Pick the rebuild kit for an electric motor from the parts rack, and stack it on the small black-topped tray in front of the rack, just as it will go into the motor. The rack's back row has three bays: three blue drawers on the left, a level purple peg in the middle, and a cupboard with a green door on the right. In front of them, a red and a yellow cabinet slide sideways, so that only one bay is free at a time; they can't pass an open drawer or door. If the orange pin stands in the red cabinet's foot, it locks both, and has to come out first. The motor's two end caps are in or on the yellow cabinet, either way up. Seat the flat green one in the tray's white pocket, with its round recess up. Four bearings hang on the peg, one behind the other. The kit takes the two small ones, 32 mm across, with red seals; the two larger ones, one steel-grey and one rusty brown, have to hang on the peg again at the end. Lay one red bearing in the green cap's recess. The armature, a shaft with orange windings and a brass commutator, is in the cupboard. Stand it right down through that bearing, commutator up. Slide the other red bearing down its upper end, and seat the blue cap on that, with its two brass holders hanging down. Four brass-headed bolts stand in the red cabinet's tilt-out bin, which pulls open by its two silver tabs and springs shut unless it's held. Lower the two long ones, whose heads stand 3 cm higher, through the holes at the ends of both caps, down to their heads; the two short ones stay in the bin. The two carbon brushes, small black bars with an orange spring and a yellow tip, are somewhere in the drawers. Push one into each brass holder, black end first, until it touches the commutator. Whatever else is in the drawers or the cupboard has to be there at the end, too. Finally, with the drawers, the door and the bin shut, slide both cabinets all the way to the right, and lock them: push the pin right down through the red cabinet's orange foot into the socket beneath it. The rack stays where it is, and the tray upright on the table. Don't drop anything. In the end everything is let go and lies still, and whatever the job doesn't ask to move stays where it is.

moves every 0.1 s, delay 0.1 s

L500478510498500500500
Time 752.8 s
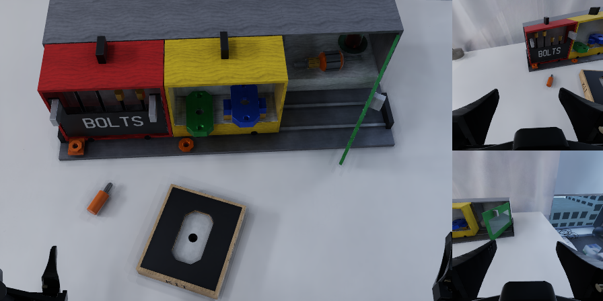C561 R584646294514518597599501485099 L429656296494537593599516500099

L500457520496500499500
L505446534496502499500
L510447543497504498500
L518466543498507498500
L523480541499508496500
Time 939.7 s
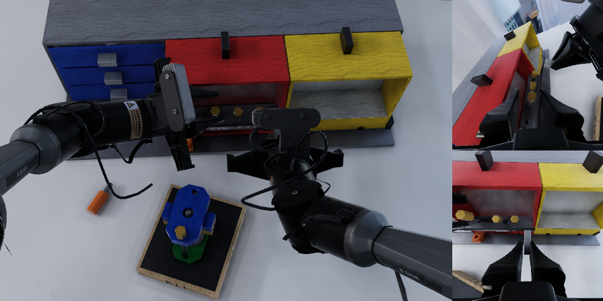C561 R520663342496560580600500505010 L498653349582540542522546414032

hold
L500500500500500500492
L500500500500500500492
L500500500500500500485
L500500500500500500485
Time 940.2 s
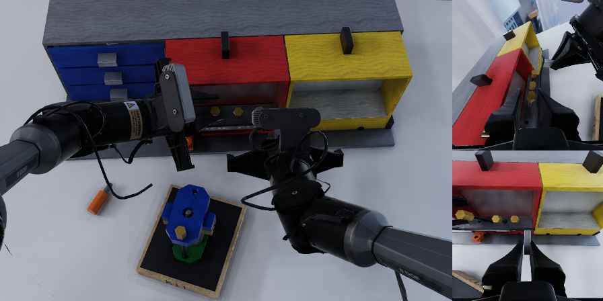C561 R520663342496560580600500505010 L498653349582540542521546414019

L500500500500500500489
L500500500500499500491
L500500500500499500495
L500500500500500500495
L503498501499499502495
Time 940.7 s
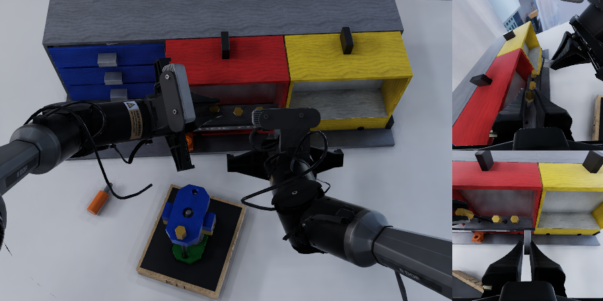C561 R520663342496560580600500505010 L498653349582540542521546414014

L506496501497497504490
L505490498498497504490
L503486495499498503490
L502478490
L502472487
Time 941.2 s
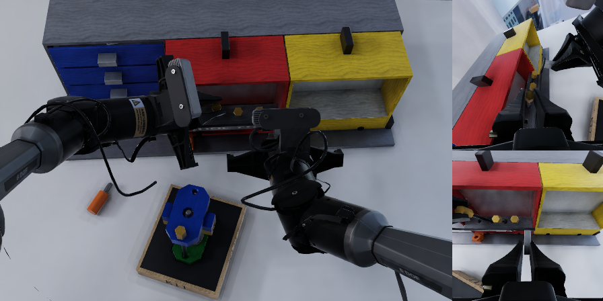C561 R520663342496560580600500505010 L498651349579544542522543413014

L502469485
L502469485
L502478490
L501487494
L501493498
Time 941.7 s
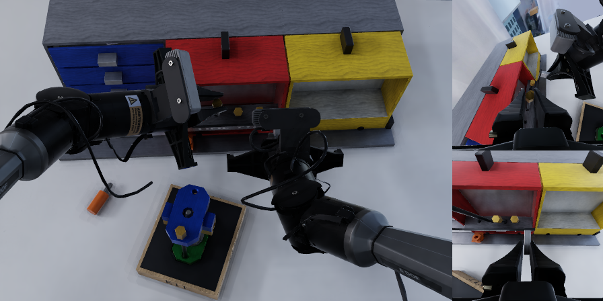C561 R520663342496560580600500505010 L499642344579544541522543412014

L501494500
L501493500
L500494500
L500494500
L500496500
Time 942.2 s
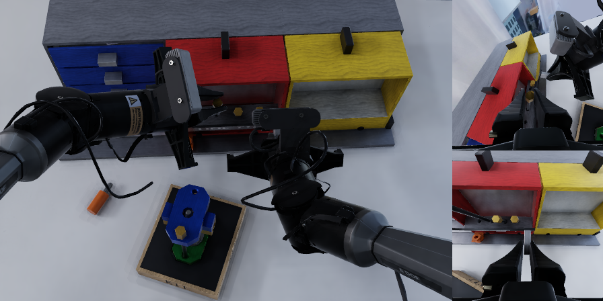C561 R520663342496560580600500505010 L499641344579544542522544413014

L500498500
hold
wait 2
L498494496501497500490
L497488493502495499490
L495486490502493499490
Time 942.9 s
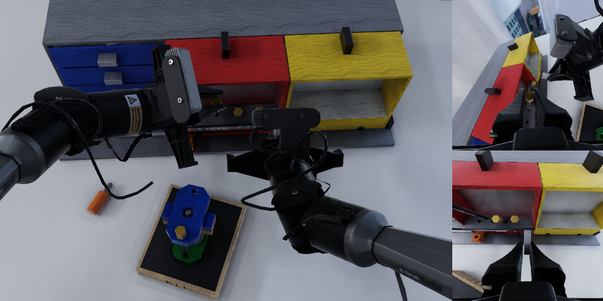C561 R520663342496560580600500505010 L498639343578544545523547415014

L494486489501492498490
L492480485502488497490
L490473481504485495490
L491475483504486495490
L493478484504484494490
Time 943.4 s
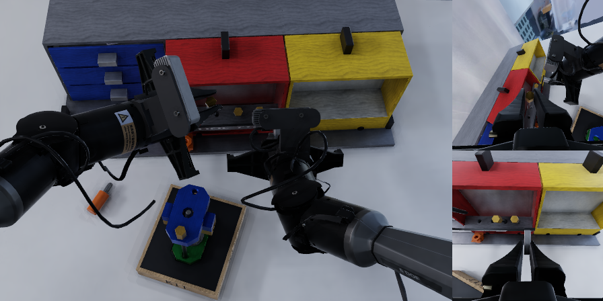C561 R520663342496560580600500505010 L496628336572537559537551423014

L495480485503482494490
L496488488501485496490
L495495492499489497490
R499497504492499500491 L496501494497492498490
R499493509486499499491 L497503494497494499490
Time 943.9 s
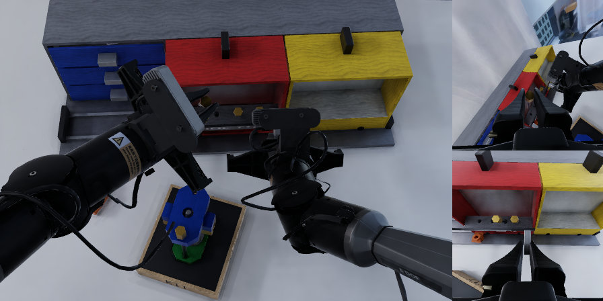C561 R519662342496561579600500505010 L495622332562531572554550433014

R499490513481498498491 L498503494496495500490
R500490514479499499491 L498503494495495500490
R501490515479499499491 L498504494495495501490
R502491516479499499491 L497503495495496500490
R503492516479499498491 L497501495495497500490
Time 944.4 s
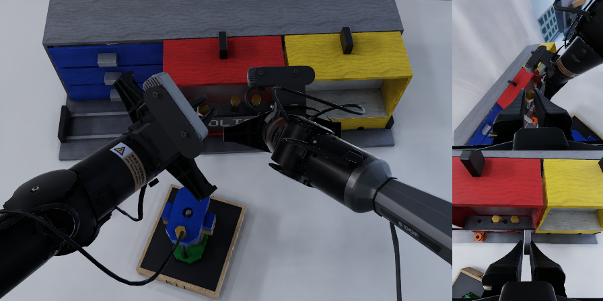C561 R518658347497581559600500505010 L494623329556535575558548434013

R503493516479499498491 L498500495495497500490
R503496510485499499491 L498500495494498501490
R503498504492499500491 L498499495493499501490
R503500501497499500518 L498498495493500500490
R503500501499499500518 L499498494493501500490
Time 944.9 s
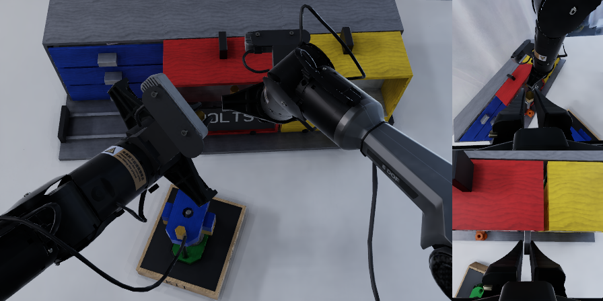C561 R518657351498590543600499506014 L493623327552542574561543433013

R503499500499500500513 L498497495493500499490
R502492500500502503500 L497496496494500499490
R501490500501502503500 L495495494489501498490
R500490500501502503500 L494494490485503497490
R500491500 L495494486482507495490
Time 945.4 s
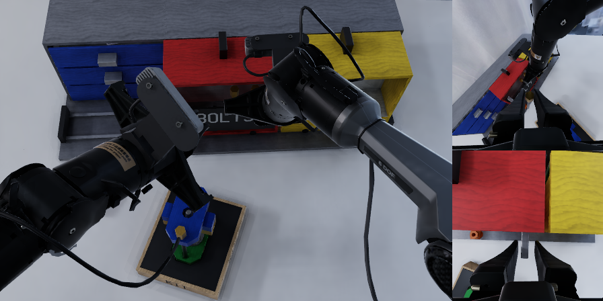C561 R519659351499591541600498507027 L491622323554552567561531427013

R500493500 L497495483480509492490
R499496500 L500496483482511490490
R499498500 L502496484485511489490
L503497489489509490490
L502498495494505494490
